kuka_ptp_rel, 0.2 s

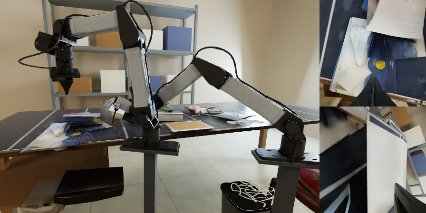R joints 77 148 108 18 28 -49, 232 411 72, 65 69 -32, 56 -14 82, 59. L joints 90 99 92 -68 17 44, 53 604 194, 29 26 -92, 68 -73 1, 0. Camera -602 85 275, 97 18 -19, 19 -98 1

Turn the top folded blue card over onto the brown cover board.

R: PTP_REL {A1 0.07, A2 -0.04, A3 -0.13, A4 0.18, A5 0.14, A6 -0.02}
R: GRIP(59.8)
